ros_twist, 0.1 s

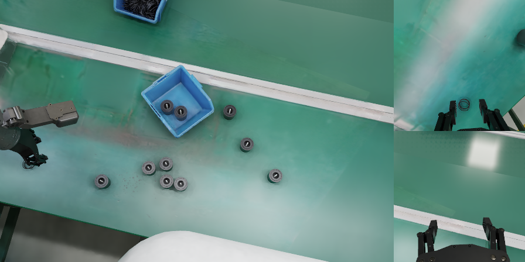R 460 -339 206, 77 19 -60, 26 -96 3, 72. L 225 424 75, 2 -4 -100, -79 -61 1, 37. Camera 126 45 903, 25 5 -97, 21 -98 0

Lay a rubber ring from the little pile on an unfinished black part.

right_twist: {linear: {x: 0.000, y: 0.000, z: 0.000}, angular: {x: 0.00, y: 0.00, z: 0.00}}
right_gripper: {position: 0.072}
left_twist: {linear: {x: -0.030, y: 0.050, z: -0.008}, angular: {x: 0.00, y: 0.04, z: 0.05}}
left_gripper: {position: 0.036}
